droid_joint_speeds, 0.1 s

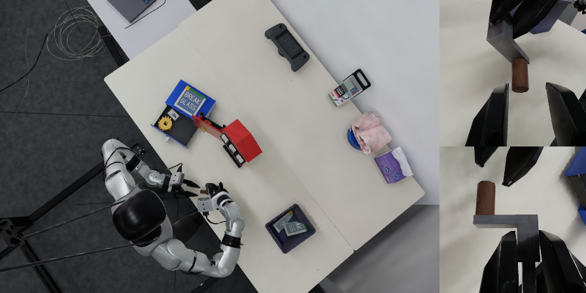R joints -50 -56 41 -6 -3 -34 64, 235 -35 100, -6 66 -75, 37 71 60, 15. L joints -19 55 -75 -28 -42 -21 19, 181 -12 73, 59 -79 -15, -73 -60 33, 27. Camera 229 -99 1504, 9 12 -99, 80 -60 0

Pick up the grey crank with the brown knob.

[0.00, 0.00, 0.00, 0.00, 0.00, 0.00, 0.00, 1.00, -0.07, -0.14, 0.02, 0.06, -0.03, 0.10, 0.05, 0.66]
